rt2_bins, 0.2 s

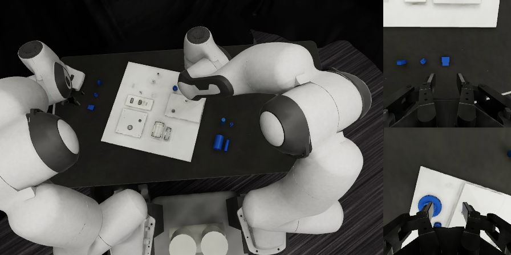R 513 -45 91, 1 1 -100, -100 1 -1, 50. L 490 424 111, -1 0 -100, -95 31 1, 38. Camera 20 7 1091, 30 -2 -95, -9 -100 -1

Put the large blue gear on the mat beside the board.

0 137 134 124 128 128 128 104 128 128 128 128 128 128 141
